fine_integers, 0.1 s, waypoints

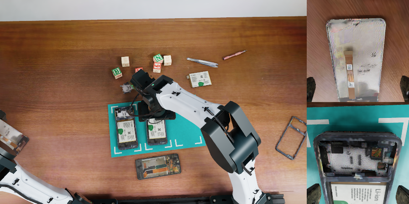R 310 15 31, 1 1 -100, 5 -100 -1, 78. L 270 572 55, 0 0 -100, 84 -55 0, 88. Camera 37 46 907, 35 -3 -94, -3 -100 1
30974,1473,3052,-31262,-760,-97,7845,27022,57170,5530,27625,14939,61,8780

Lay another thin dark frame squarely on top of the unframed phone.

31060,1576,3365,-31272,-754,-13,9142,26432,56526,2493,27590,14896,-91,8816
